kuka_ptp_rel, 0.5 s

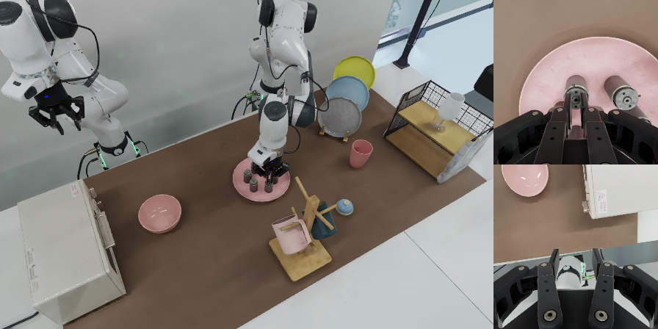R joints 11 -38 -17 -115 -11 78 7, 318 -501 410, 0 0 -100, -16 -99 0, 44. L joints -22 24 -18 -98 9 122 -8, 550 48 76, 0 0 -100, -52 -85 0, 13. Camera 1169 -395 1100, -55 31 -78, 49 87 0

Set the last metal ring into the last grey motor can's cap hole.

R: GRIP(44.0)
L: PTP_REL {A1 0.00, A2 -0.66, A3 -0.06, A4 0.38, A5 -0.28, A6 -0.99, A7 0.13}
L: GRIP(13.3)
